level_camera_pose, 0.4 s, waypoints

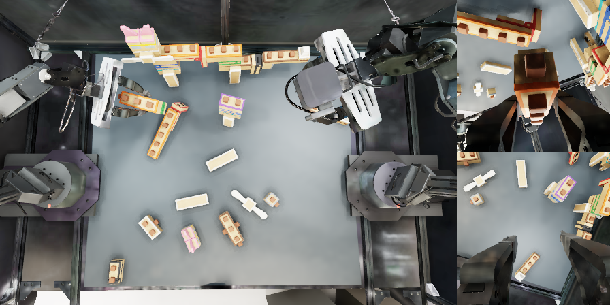R 150 476 145, -39 92 -7, -39 -9 92, 48. L -194 662 197, 60 80 2, 26 -21 94, 31. Camera 850, 2 99 11, 100 -2 0
R537619286461592493461491592048 L452666299560580502526479594031

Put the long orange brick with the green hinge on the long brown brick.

R537619286461592493461491592049 L485667273550583474560489579000
